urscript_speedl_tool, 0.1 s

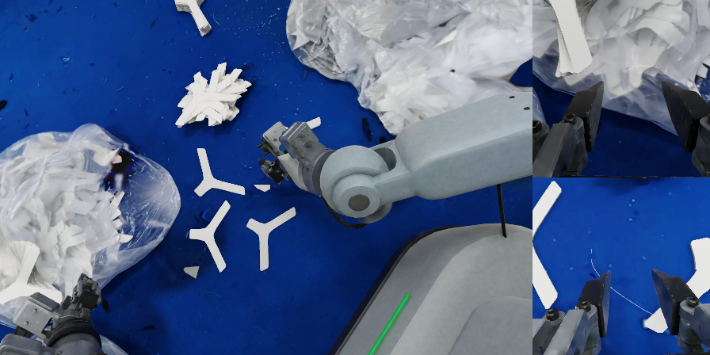R -1 704 207, -41 83 37, 70 3 71, 34. L -348 649 -61, -47 80 37, 51 -10 85, 45. Camera 758, 0 98 22, 100 0 0

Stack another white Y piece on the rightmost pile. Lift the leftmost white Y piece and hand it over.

speedl(in_tool([0.019, -0.070, 0.015, 0.42, -0.01, -0.58]), a=5) # right
rq_move(167) # right
speedl(in_tool([-0.081, 0.080, -0.039, -0.11, -0.02, 0.24]), a=5) # left
rq_move(140) # left
